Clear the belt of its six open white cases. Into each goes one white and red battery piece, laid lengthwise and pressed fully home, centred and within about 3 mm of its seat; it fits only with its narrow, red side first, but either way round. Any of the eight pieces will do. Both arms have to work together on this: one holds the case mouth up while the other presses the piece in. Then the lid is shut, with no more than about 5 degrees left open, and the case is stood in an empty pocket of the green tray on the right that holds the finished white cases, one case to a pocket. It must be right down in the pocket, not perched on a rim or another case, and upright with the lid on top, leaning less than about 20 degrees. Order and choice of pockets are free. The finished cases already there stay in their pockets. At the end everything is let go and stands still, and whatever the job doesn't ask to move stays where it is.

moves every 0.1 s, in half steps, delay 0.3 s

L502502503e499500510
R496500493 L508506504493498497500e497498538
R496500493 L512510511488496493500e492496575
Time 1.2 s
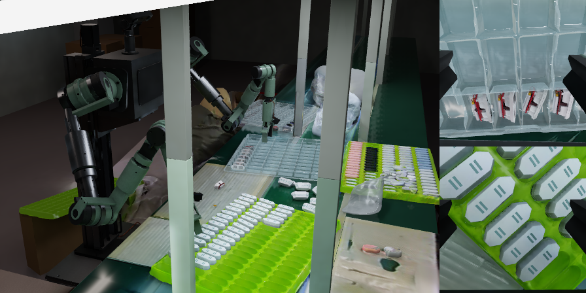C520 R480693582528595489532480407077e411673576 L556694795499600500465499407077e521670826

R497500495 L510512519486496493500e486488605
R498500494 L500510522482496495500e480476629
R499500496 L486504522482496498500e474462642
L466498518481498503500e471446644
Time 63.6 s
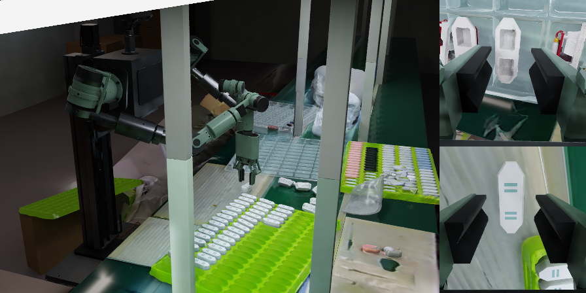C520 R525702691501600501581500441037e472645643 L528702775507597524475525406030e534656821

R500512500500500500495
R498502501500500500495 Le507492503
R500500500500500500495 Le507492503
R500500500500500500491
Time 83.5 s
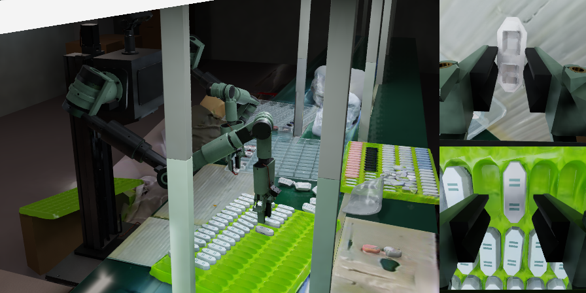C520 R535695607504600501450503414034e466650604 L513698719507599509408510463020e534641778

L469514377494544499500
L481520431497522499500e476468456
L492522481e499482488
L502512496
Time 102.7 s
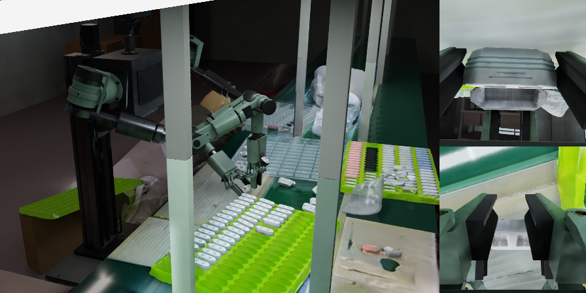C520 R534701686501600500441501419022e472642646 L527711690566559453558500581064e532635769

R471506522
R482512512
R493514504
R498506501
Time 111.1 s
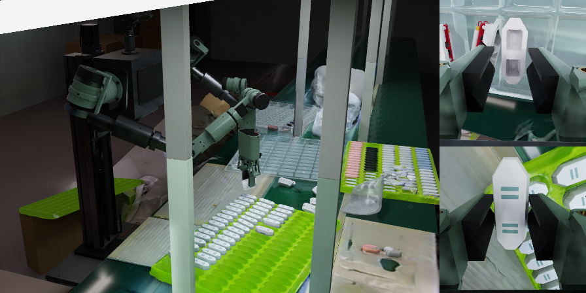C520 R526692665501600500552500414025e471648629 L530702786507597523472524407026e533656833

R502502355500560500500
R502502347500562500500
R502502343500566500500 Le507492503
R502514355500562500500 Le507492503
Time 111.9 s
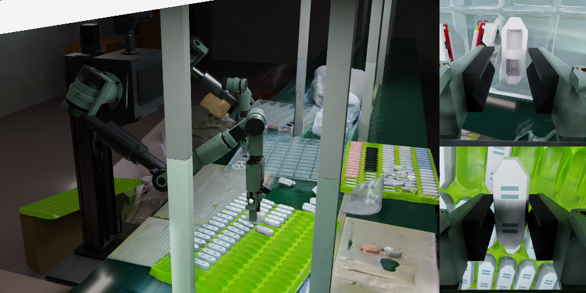C520 R527693602501600500460500408025e463652600 L530702787506597523472524407026e533655834

R499502496
hold
hold
hold
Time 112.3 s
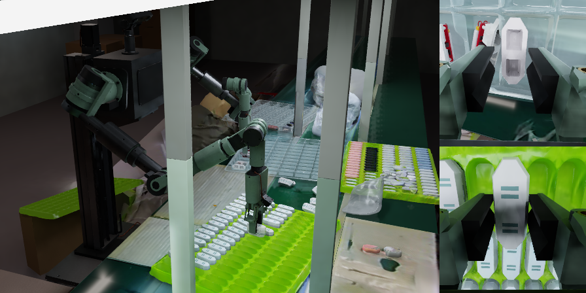C520 R527697593500600499449500414025e461653596 L530702787506597523472524407026e533655834

hold
R501510502510500493490 L500506500
R501522502517502486490 L500512500501500497500
R497534499513502491490 L500514500
R497540499507500496490 L500516500
R498534501 L500510500
R498528501
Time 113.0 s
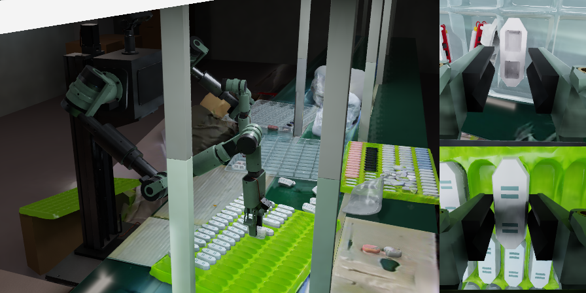C520 R527700593506600507448509415025e458656595 L530703786507597523473525407026e533655834

R500518500500500500514
R500508500500500500511
R500502500500500500509
Le494508499
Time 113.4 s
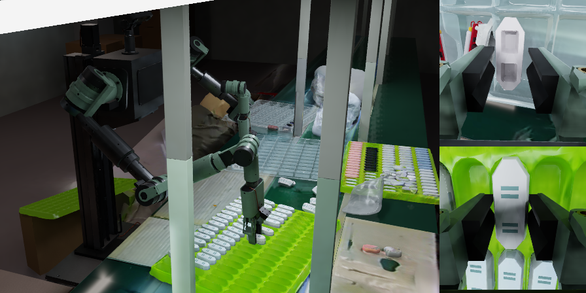C520 R527706593508599509448512415025e454659595 L530705786507597523473524407026e532656835

R499484498 Le493508497
R499466498
R497452499
R502438499
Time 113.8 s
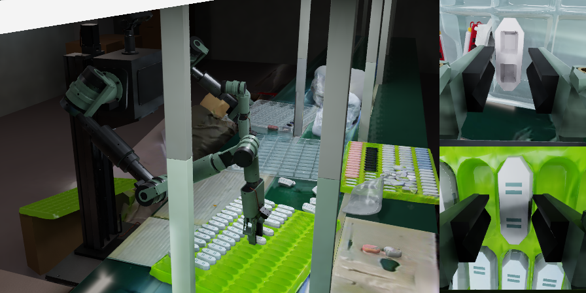C520 R527706593508599509448512415033e455659595 L530705786507597523472524407026e532656835

R503464501
R503490501
R500500500
hold
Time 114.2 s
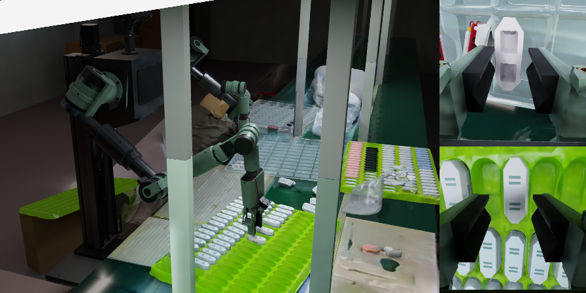C520 R528696593508599509449512415033e457656594 L530705786507597523472524407026e532657835

hold
L501500502
L501500504
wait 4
L500502500
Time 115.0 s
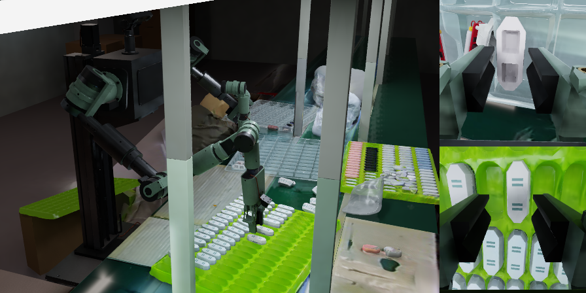C520 R528696593508599509449512415033e458655594 L530705787507597523472524407026e532657835

L500504500
L500504500
L500506500
L500504500
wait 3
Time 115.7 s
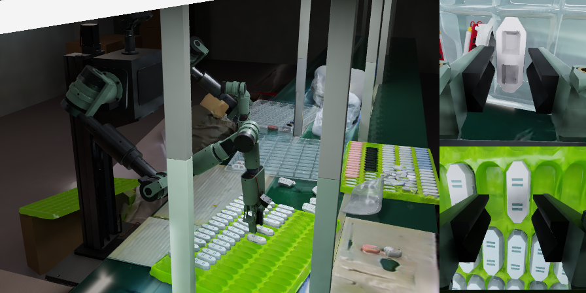C520 R528696593508599509449512415033e458655594 L530706787508597523472524407026e531657835

L500500500500500500495
L500500500500502500495
L500500500500500500491
L499500498498500501492
L500500500498500501495
L500502500500500500494
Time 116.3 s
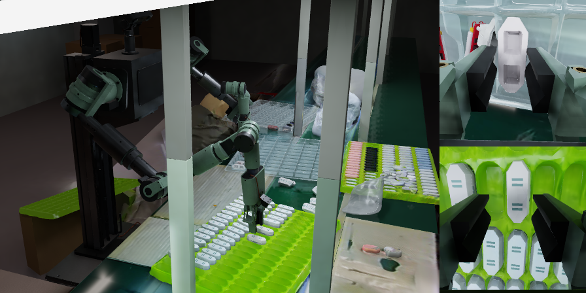C520 R528696593508599509449512415033e458655594 L530706787508597524472525407023e531657836

L500500500500500500495
L500500500500500500495
L499502498500500500506
L500500500
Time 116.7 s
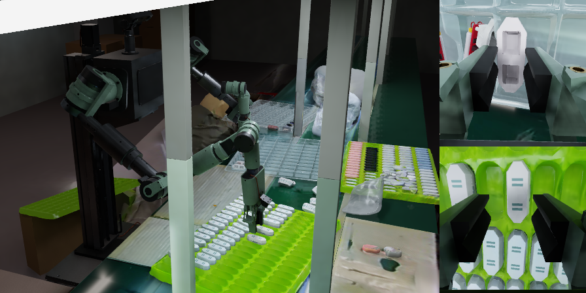C520 R528696593508599509449512415033e458655594 L530706787507597523472524407020e531657836

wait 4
L501496497
L499490496
L501484497
L500480500
L500488500
hold
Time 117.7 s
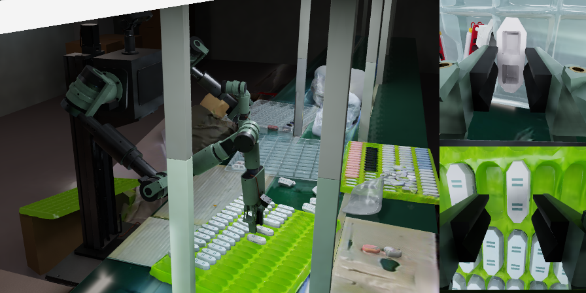C520 R528696593508599509449512415033e458655594 L530705787507597523472524407020e532657835

hold
hold
L498484497
L498466494
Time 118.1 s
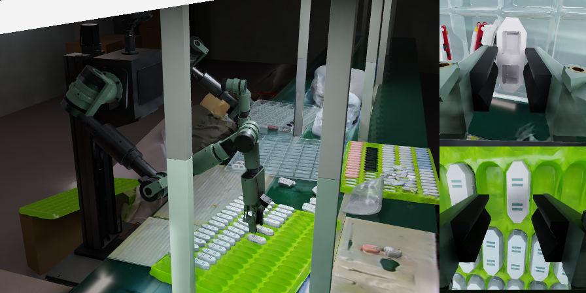C520 R528696593508599509449512415033e458655594 L531703787507597523472524407020e533656833

L490472452499508503500
L479484411499514503500
L469492374497534507500e519478387
L464500351493554512500e518468382
L462502345493562512500
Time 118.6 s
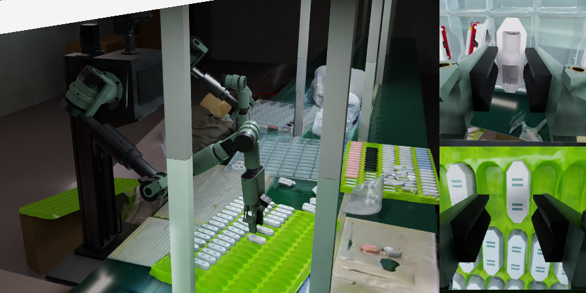C520 R528696593508599509449512415033e458655594 L528697777507597522467523409020e535654821

L462502345492568510500
L464500351492566510500
L464500358493562507500
L463500354492564506500
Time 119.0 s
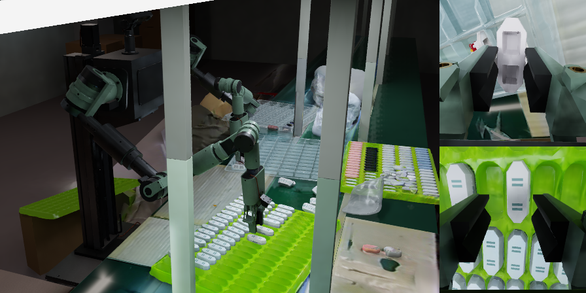C520 R528696593508599509449512415033e458655594 L520698744507599515426515434020e536648797

L463498347492568506500
L463498347493566504500
L462500348492562503500
L465506367494548502500
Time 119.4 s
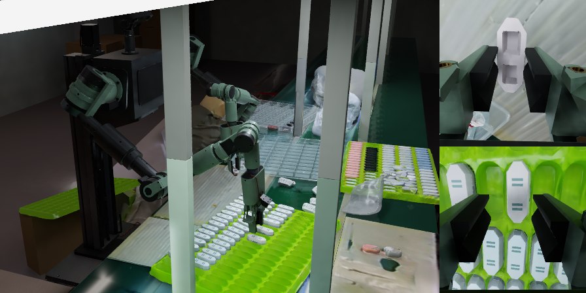C520 R528696593508599509449512415033e458655594 L513699717506600507404508472020e534641778

L470512390496532501500
L484520439497516499500e479470461
L493524483e501482490
L502514499
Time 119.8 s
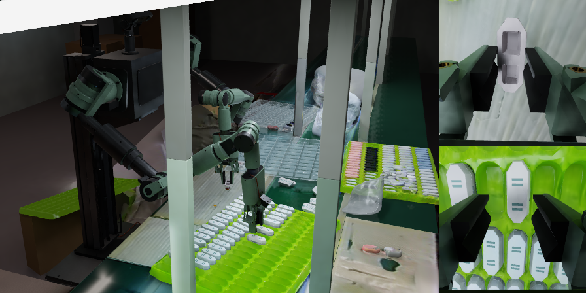C520 R528696593508599509449512415033e458655594 L506700686506600500401506514020e526631759

hold
hold
hold
L502506499499502503500
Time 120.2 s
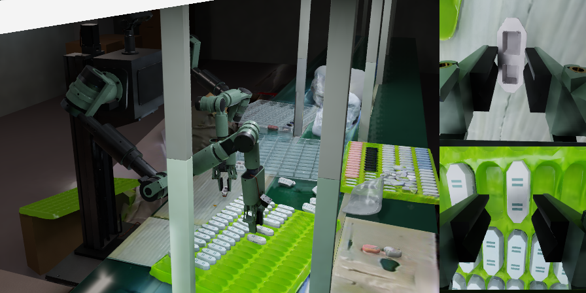C520 R528696593508599509449512415033e458655594 L504703682506600499402506518020e524628755

L502512499499502506500
L501510502
L500508500e508486502
L500504500500500500516e507484500
L503500501499500498516
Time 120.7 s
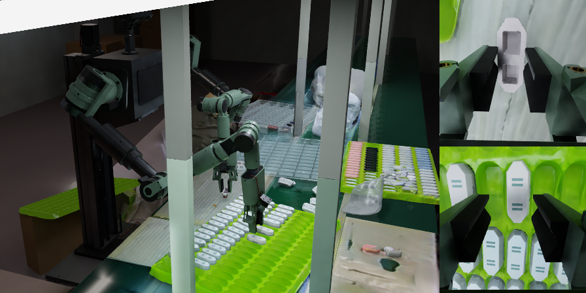C520 R528696593508599509449512415033e458655594 L504705681504600498402504519020e524628755

L500500500500500500512
hold
hold
hold
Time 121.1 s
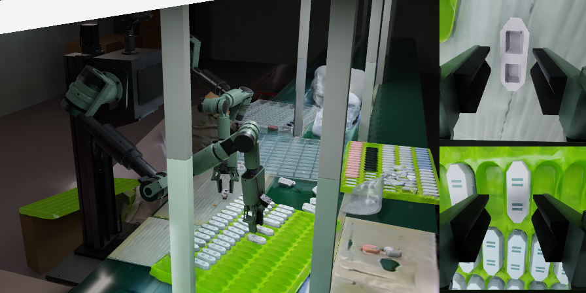C520 R528696593508599509449512415033e458655594 L504706681504600498402504519035e525627756

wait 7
R493496526500496500540 L500490500499500498510
R485494553498494501540 L500480500499500498510
R473494604497488502531 L523464513500504500538
R463494644495482503513 L547452527499508503532
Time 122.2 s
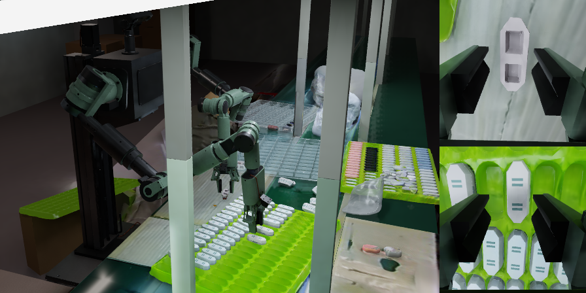C520 R527695595508599509449512415043e458656597 L504705681504600498402504519037e526626756

R460498654495480503500 L590470549498518504522e570472569
R462498650496482501500 L626490568496526505506e580482598
R462500652497482502500 L647498578494526506500
R459500659495480503500 L652500581494526506500
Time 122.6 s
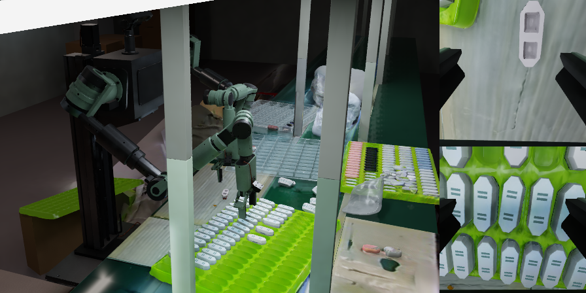C520 R520694622505600506459508409074e458660610 L514697687501600496404502528074e533623764

R460502656495480503500 L650502581493526504500
R462502650497482502500 L643504578493526504500
R466516640497484502500 L622518568496520505500
R466528633495484503500 L601528555495516503500
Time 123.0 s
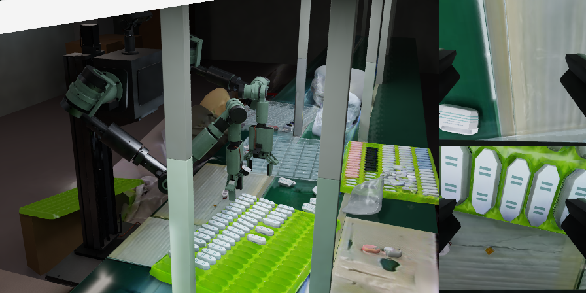C520 R511695655503600503472504404074e457663631 L546697704497600493413501550074e547620785

R478526582497490502500e493500533 L556524530497508502500
R490520533e501502494 L516516509
R499512506 L501508502
hold
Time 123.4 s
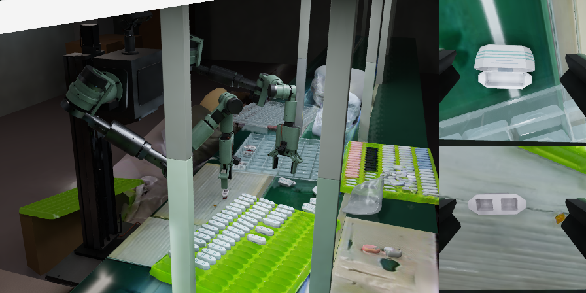C520 R504698679500600500481500402074e455663646 L566701715493599491420500560074e551620796

hold
hold
hold
R500514500 L499518496500502500500
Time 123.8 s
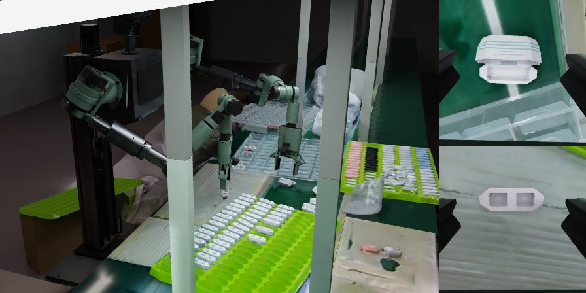C520 R504700681500600500482500402074e455664645 L567703716493599490420500560074e551621797

R500530500 L499534491
R500534500 L498542494
R500532500e496508476 L497544495
R499522498500498500495e504504473 L498534497
R499512498500498500495 L499522498
R500504500500500500495 L499510498502500499495
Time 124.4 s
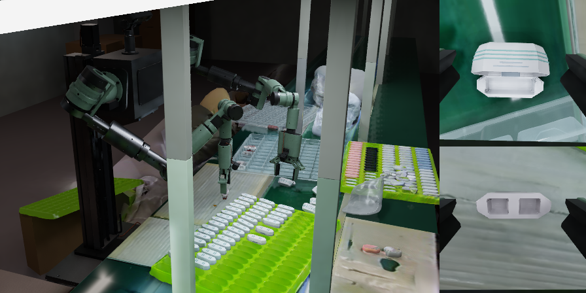C520 R504707682500600500481500402074e453665644 L567711714492599490421500561074e549624795

R500500500500500500491 L500502500502500499495
R500500500500500500491 L498502501500500500495
R500500500500500500491 L500500500500500500491
R500500500500500500491 L500500500500500500491
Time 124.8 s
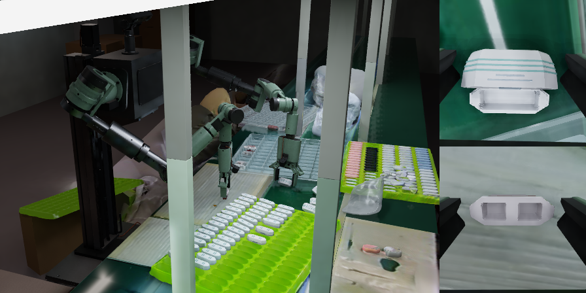C520 R504708682501600500482500402068e454666642 L566714713493599491421500561071e548626795

R500500500500500500491 L500500500500500500491
R500500500500500500491 L500500500500500500491
R500500500500500500491 L500500500500500500495
R500500500500500500495 L500500500500500500495
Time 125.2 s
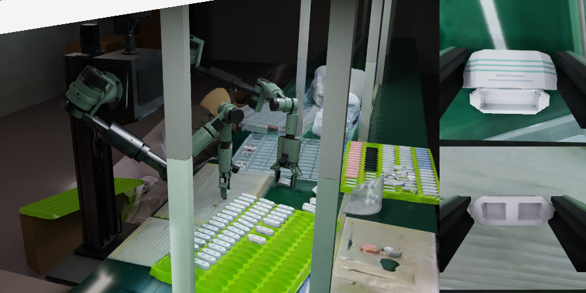C520 R504708682501600500482500402056e454666642 L567714714493599491421500561063e548626794

R500500500500500500495 L500500500500500500495
R500500500500500500495 L500500500500500500506
R500500500500500500506
hold
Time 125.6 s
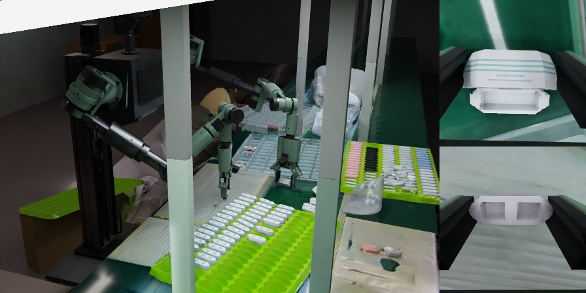C520 R504708682501600500482500402054e454666642 L567714714493599491421500561063e548626794

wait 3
L500490500
L500480500
R500488500 L493460497497508495500
R500478500e518486488 L484442491495518489500
R500458493500504500500e528478484 L459450474490548466500
R503440483500508500500 L435464459482576444500
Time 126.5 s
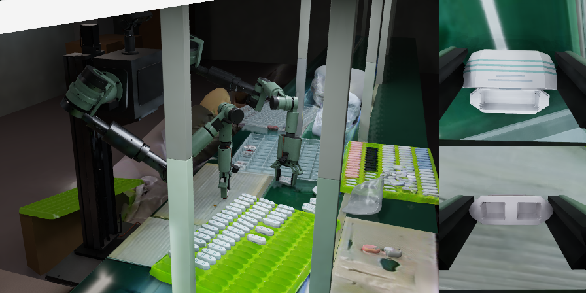C520 R504708681500600500482500402054e454665641 L566711714494599490422501562063e549625795

R503458469500516500500 L425482459488580438500
R503480457500522500500 L427492459495576434500
R502490453500526500500 L422498455502576431500
R503492450500526500500 L425500456507572428500
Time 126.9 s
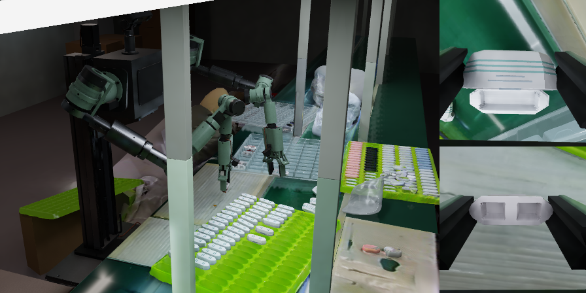C520 R504698678501600500475501403054e458662639 L555701706522595477466529589063e550624799

R503492450500526500500e505500463 L421508454515566425500e453536407
R503492450500526500500e503500462 L419518453519562423500e435542387
R511492466500522500500 L427534459515544442500
R520494487500520500500 L443546468512528461500
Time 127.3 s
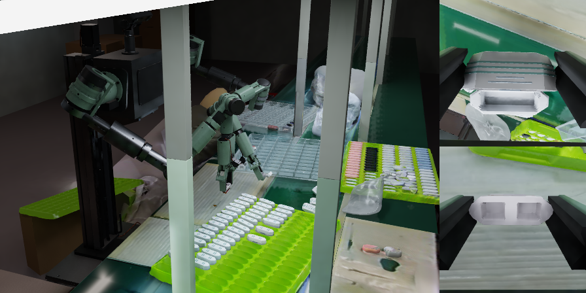C520 R505696668500600501456501410054e459662634 L538701697553576462534523591062e544629787

R551498555500512500500 L470542484507514481500
R580500617 L491534497
R579504627 L502518499
R573506617 L500508500
